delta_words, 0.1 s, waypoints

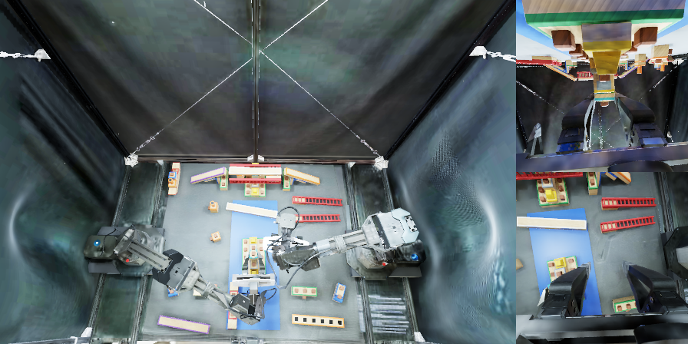R 113 1059 265, 17 84 52, 98 -10 -15, 53. L -10 1134 224, -3 30 95, -100 1 -3, 31. Camera 1233, 1 89 45, 100 -1 0

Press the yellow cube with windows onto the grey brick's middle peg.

R right 1 near 1 tipaway 0 open 1 L right 0 tipnear 1 open 23
